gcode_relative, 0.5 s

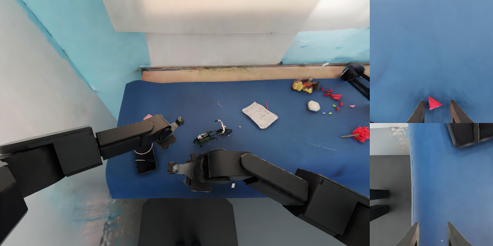R 310 16 107, 1 47 -88, 100 0 1, 26. L 468 112 11, 5 2 -100, -74 -67 -5, 24. Base. Camera 217 23 624, 50 0 -87, 0 -100 0

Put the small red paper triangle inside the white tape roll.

T1 G91 G1 X0.0 Y-0.1 Z0.3 A0.0 B0.0 C0.0 S25.8
T2 G91 G1 X-0.4 Y-0.7 Z-2.9 A0.0 B0.2 C0.0 S14.6
